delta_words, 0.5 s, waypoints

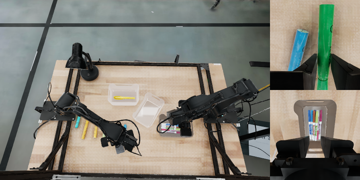R 248 856 225, 0 100 0, -5 0 -100, 24. L -90 995 152, -1 100 1, -96 -1 -27, 16. Camera 1023, 0 90 43, 100 -1 0

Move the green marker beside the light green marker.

R left 1 away 1 tipaway 0 open 1 L left 48 up 18 away 38 cw 16 close 16
